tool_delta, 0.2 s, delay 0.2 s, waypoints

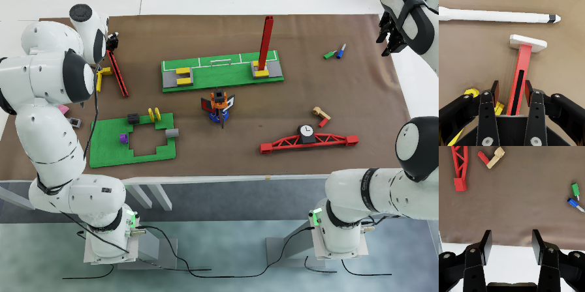R 515 771 701, 0 100 0, -9 0 100, 53. L -481 1029 900, -13 94 32, 82 -8 56, 42. Camera 1089, -1 91 42, 100 1 0

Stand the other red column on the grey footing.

R500500500501501501501 L490510499501505523501
